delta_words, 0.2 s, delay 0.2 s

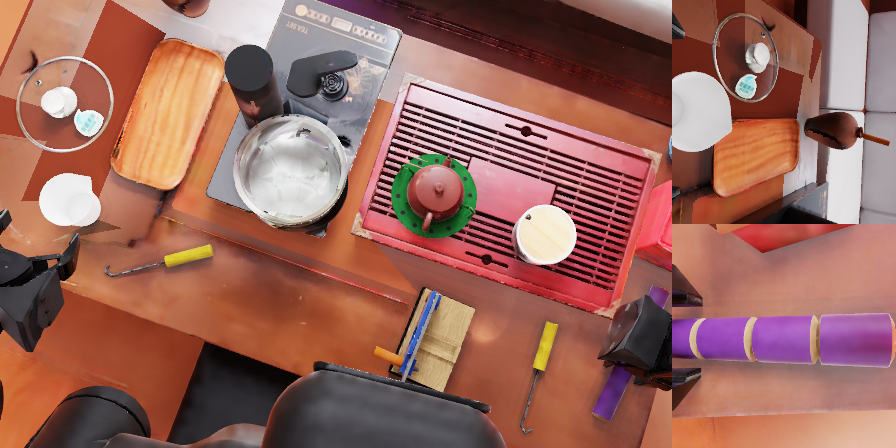R 455 1230 -33, -10 98 -18, 88 0 -48, 45. L -430 1131 184, 28 49 82, 95 0 -32, 103. Camera 1252, 0 99 16, 100 0 0

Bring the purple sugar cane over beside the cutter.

R down 1 close 45 L right 0 tipaway 0 open 1
